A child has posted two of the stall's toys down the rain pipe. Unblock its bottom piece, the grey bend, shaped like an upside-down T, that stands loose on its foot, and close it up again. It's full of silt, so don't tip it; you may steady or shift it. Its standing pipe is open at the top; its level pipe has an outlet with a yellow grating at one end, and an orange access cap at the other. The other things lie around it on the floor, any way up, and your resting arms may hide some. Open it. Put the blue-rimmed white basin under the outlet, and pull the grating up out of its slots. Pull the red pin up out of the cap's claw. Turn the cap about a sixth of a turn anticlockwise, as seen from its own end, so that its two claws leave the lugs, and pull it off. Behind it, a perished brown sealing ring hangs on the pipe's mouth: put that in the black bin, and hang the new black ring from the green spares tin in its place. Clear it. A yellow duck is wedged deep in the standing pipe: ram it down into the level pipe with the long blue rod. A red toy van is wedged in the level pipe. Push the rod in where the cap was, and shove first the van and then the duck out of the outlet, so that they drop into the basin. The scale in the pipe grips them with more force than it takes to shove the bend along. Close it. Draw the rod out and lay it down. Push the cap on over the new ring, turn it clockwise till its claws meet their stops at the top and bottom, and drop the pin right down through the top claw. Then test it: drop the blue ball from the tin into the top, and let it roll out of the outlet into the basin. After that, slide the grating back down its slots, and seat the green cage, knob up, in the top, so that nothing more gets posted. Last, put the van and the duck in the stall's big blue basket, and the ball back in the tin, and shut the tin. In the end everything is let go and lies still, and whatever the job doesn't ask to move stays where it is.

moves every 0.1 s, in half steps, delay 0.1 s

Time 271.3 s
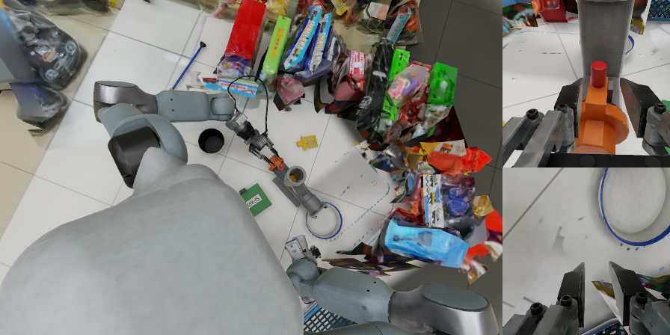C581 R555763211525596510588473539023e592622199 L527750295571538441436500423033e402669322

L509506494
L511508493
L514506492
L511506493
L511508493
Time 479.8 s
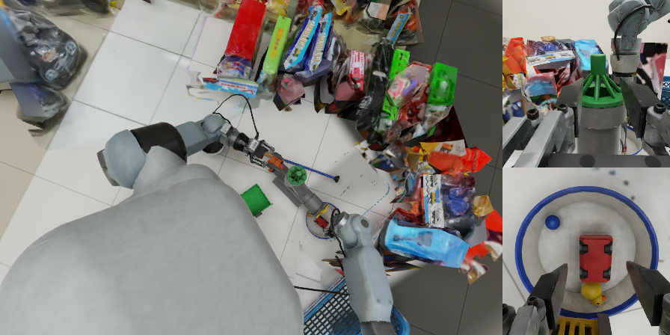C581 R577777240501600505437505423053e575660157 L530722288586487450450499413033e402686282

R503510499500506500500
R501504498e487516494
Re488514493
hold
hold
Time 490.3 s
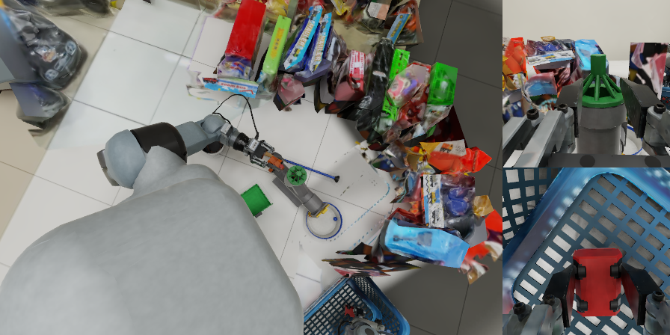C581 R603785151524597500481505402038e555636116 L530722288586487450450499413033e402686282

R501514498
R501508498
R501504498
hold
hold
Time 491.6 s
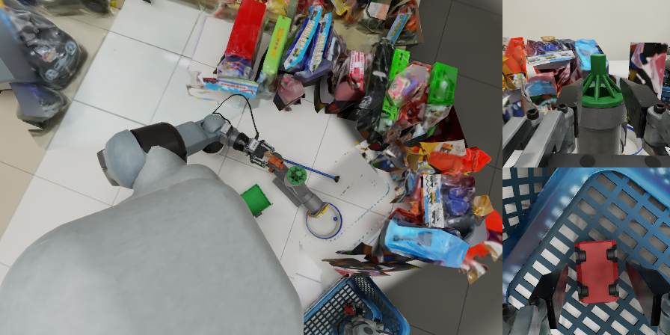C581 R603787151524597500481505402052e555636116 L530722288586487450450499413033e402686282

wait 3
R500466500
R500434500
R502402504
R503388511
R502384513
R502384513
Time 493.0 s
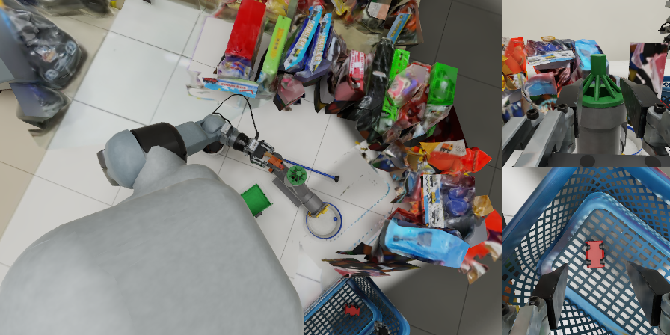C581 R603740154525597500483505402052e545602108 L530722288586487450450499413033e402686282

R503406581505488496500
R495406579506484494500e481456500
R483408579509480496500e476448502
R476414582512476496500
R481420586516474493500
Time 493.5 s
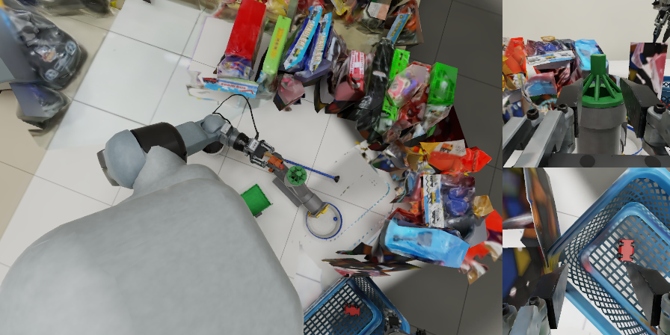C581 R601718172528596509496511401052e540593107 L530722288586487450450499413033e402686282

R492428595515472490500
R504436598515472486500
R510452592513476487500
R510466576507480488500
R512470573507482488500
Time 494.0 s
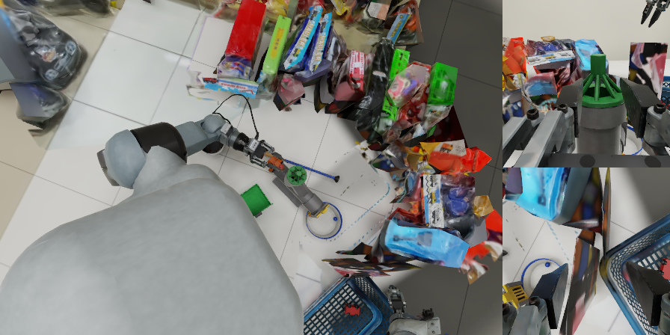C581 R601703193533591527519521404052e537591106 L530722288586487450450499413033e402686282

R507480546504488493500
R503486549501488491500
R504488563498482487500
R498486581500478488500
R499490548501488494500
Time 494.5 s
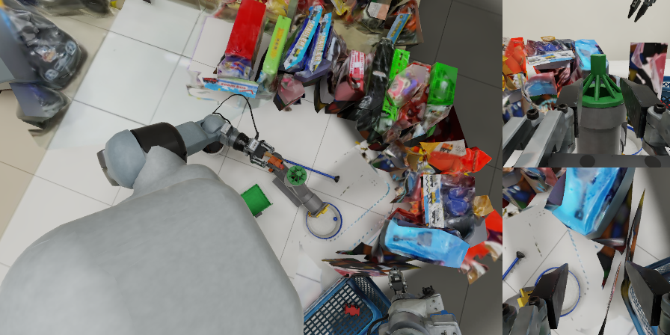C581 R602699207537587533535520408052e543601107 L530722288586487450450499413033e402686282

R492500549499488495500
R487510560494482491500
R476514579494476491500
R469524567491476492500
R462530559489478496500
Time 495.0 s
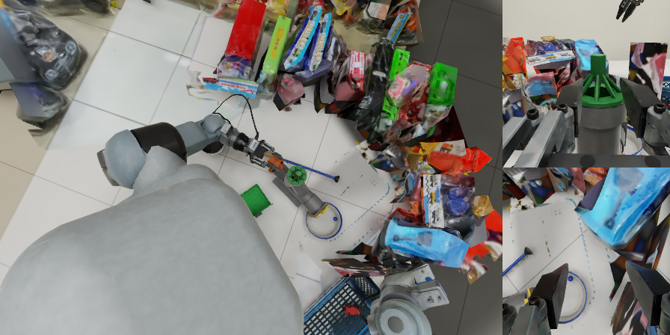C581 R600702221538586534550512414052e552618111 L530722288586487450450499413033e402686282

R456538553488478497500
R472522535494486499500
R468526525495488501500
R462536524489484498500
R448548532487480499500
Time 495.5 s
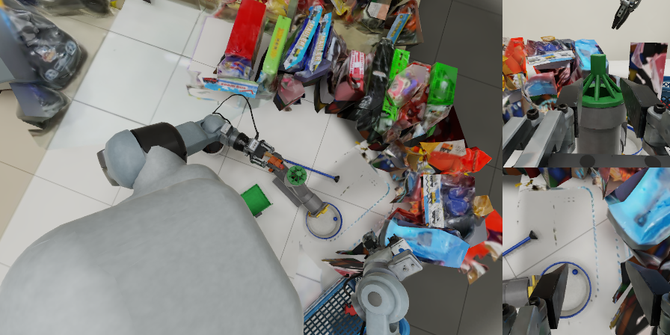C581 R592709231536588532563503422052e559634118 L530722288586487450450499413033e402686282

R464532520492488502500
R465534516492488502500
R461544514487484499500e524516531
R445556518486480503500e529518536
R470532510491486499500
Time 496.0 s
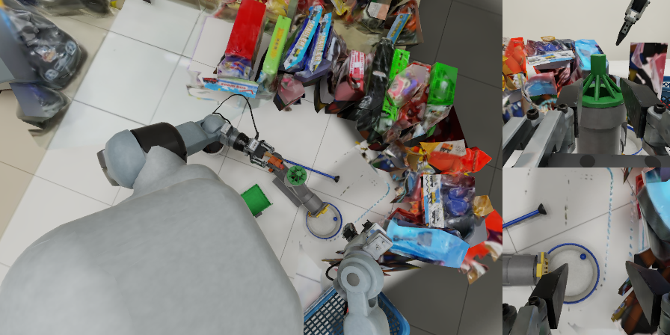C581 R581720235531591528573496432052e563644126 L530722288586487450450499413033e402686282

R471532506491488499500
R461544507488484500500
R445556509486480503500e527510537
R466536503491488504500e529492529
R474534501490486501500
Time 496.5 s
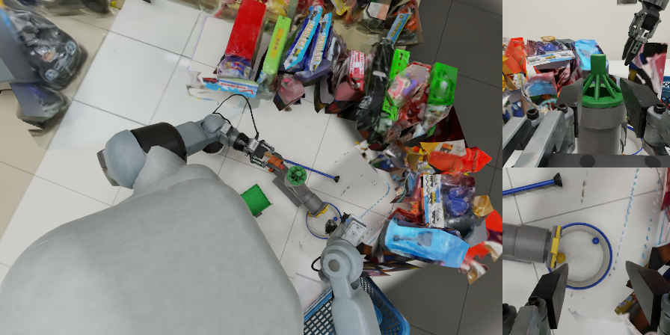C581 R571730237526594523582491443052e567648133 L530722288586487450450499413033e402686282

R467546501487482499500
R451558501486480501500
R472534500491488499500
R476536497491486499500e524492533
R472550497488480500500e533492546
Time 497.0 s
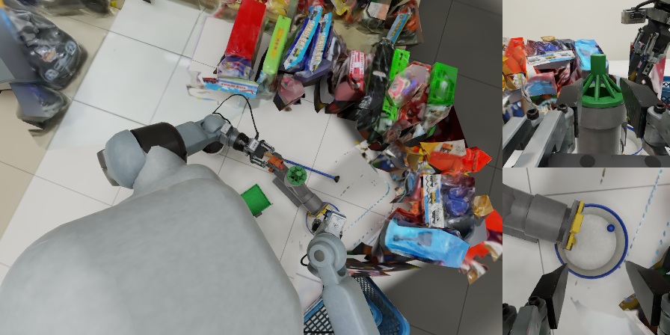C581 R563740237523595518589487456052e573650141 L530722288586487450450499413033e402686282

R462558493486478501500
R466558491485478498500
R464560490485476498500e528502561
R470556489487478499500e527498560
R478558489486476496500
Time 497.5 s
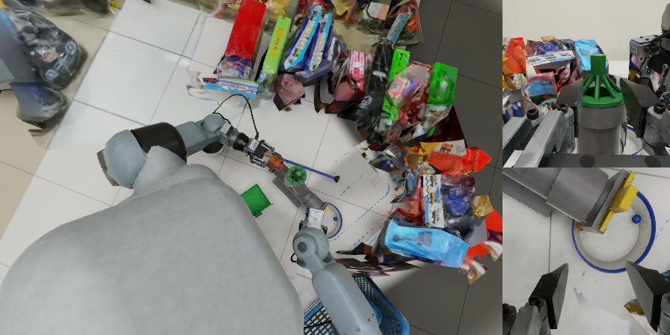C581 R554754235521597512595483476052e579651154 L530722288586487450450499413033e402686282

R482566491484474495500
R485554491488480497500e520500568
R500546493490482494500
R510542495491480492500
R506542494491482495500e513494557
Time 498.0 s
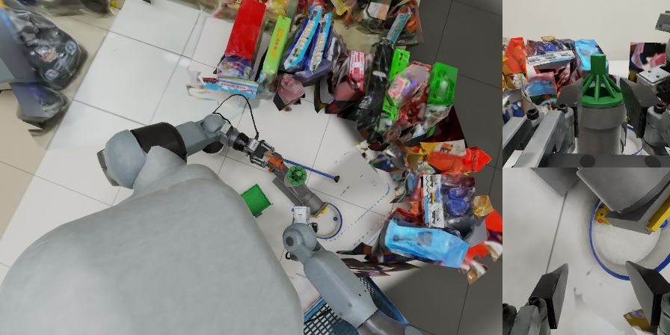C581 R551768234523597506597477497052e583652169 L530722288586487450450499413033e402686282

R506534494491486495500e515488560
R508516498496492495500
R508514498497494498500
R508516498497494498500e510482546
R510514499498494496500e513476557
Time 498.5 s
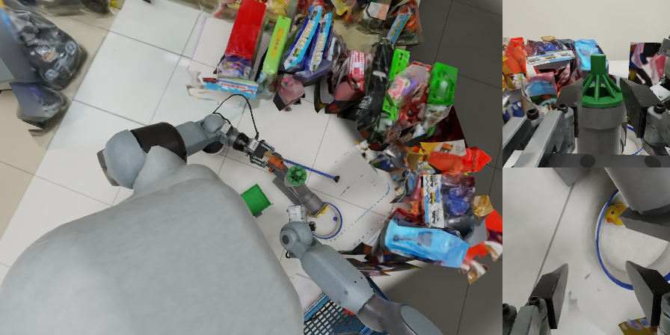C581 R551774233524597504597475507052e585651179 L530722288586487450450499413033e402686282

R512512500498492496500
R511514497495494497500
R510514499498494496500e503484549
R505512499498494496500e505478557
R508504498497496498500
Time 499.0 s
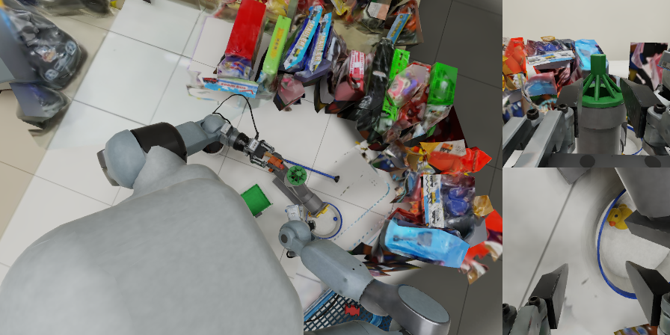C581 R552778233526596503596473513052e587648190 L530722288586487450450499413033e402686282

R507500500
R504500500
hold
hold
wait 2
R506518501500500500484
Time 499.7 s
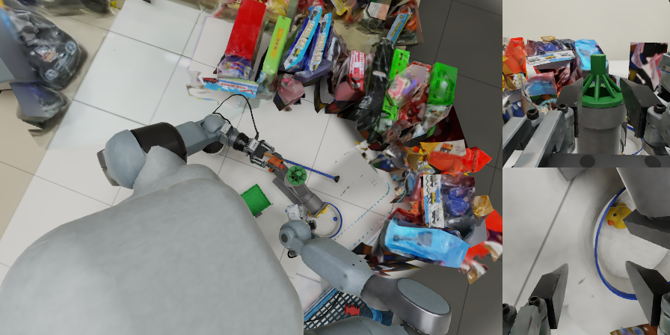C581 R553778233527596503595473514052e587646194 L530722288586487450450499413033e402686282

R511532502502500501484
R510526499500500500489e497494536
R508524498e496492545
R512522503
R514522499
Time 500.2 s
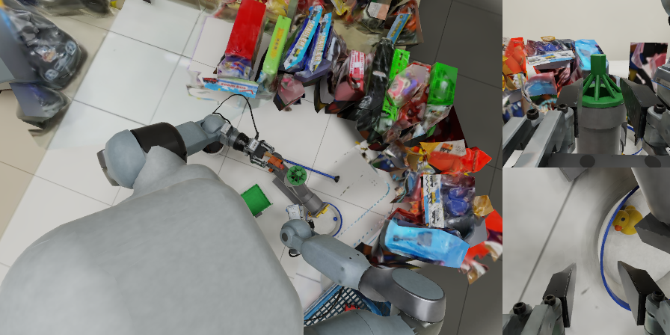C581 R555784233526596503595474514038e586646199 L530722288586487450450499413033e402686282

R507514500
R503512499e497498521
R504514500e495498523
R509514501
R509512501
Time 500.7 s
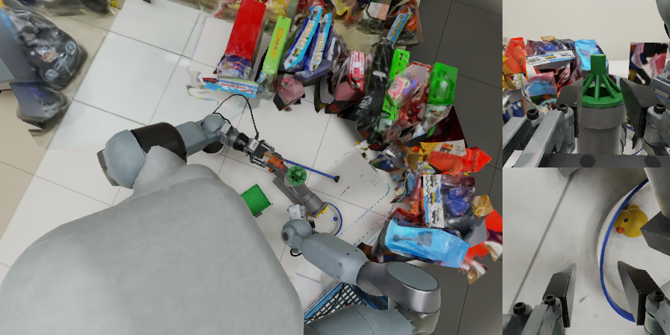C581 R556788233526596503595473514038e585647202 L530722288586487450450499413033e402686282

R504514500
R500510500
hold
hold
hold
